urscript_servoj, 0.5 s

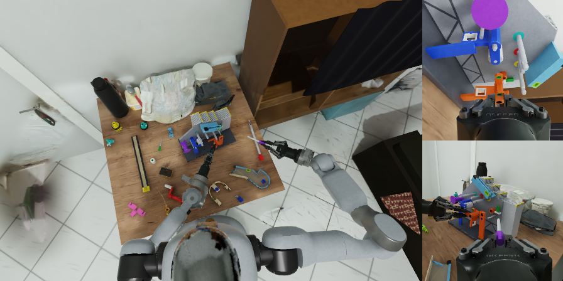R joints -52 6 -15 93 62 23 -42, 461 -295 175, 53 80 -28, 84 -52 12, 14. L joints 77 -73 8 -107 -91 -17 -8, 483 -57 116, 90 -42 -11, 6 -14 99, 16. Camera 78 -21 1264, 36 -2 -93, -8 -100 -1
servoj([-0.9068, 0.1037, -0.2591, 1.6214, 1.0766, 0.4047, -0.7267]) # right
rq_move(220) # right
servoj([1.3380, -1.2745, 0.1434, -1.8672, -1.5933, -0.2975, -0.1345]) # left
rq_move(215) # left

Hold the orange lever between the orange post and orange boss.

rq_move(255) # right
servoj([1.2777, -1.2649, 0.1341, -1.8254, -1.6368, -0.2851, -0.1341]) # left
rq_move(255) # left
